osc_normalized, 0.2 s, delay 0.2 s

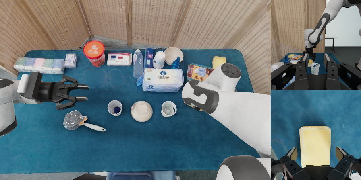R 545 -289 45, -2 -2 -100, -94 35 2, 85. L 424 230 311, 11 -99 0, -99 -11 0, 34. Camera 249 16 858, 36 4 -93, 13 -99 1

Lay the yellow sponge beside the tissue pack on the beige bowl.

[0.000, -0.002, 0.002, 0.004, -0.005, -0.005, -1.00, 0.000, 0.000, 0.000, 0.000, 0.000, 0.000, 0.19]
